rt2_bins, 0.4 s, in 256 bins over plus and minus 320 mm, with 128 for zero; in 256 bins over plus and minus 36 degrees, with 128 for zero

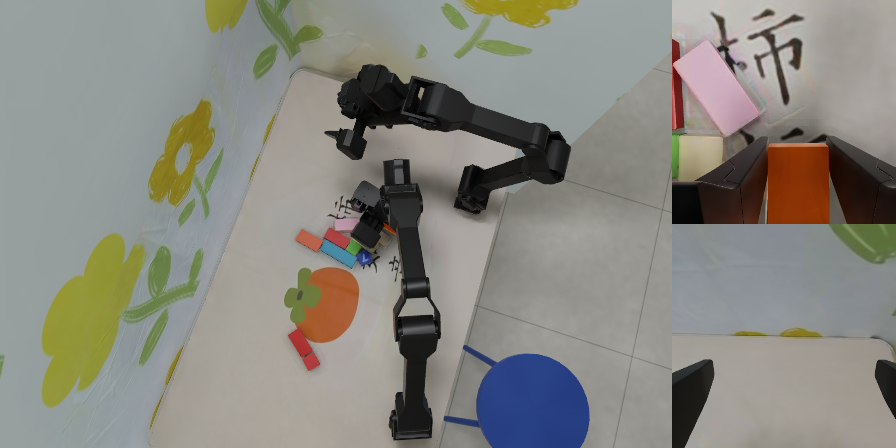R 355 -278 293, 77 1 -63, 1 -100 -1, 86. L 226 -161 50, 32 -7 -94, -26 -97 -1, 29. Camera 204 155 1316, 7 -20 -98, -95 -31 -1

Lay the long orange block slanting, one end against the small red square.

0 128 128 128 128 128 128 0 141 139 129 128 128 144 180
